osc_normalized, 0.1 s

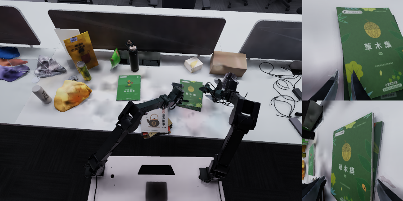R 499 -311 63, 55 59 -59, -5 -68 -73, 88. L 473 -140 39, 67 -34 -66, -33 -93 16, 22. Camera -166 26 978, 54 1 -84, 3 -100 1

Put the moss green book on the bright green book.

[0.000, 0.001, 0.003, 0.000, 0.000, 0.000, -1.00, 0.000, 0.003, -0.003, 0.000, 0.000, 0.000, 0.51]
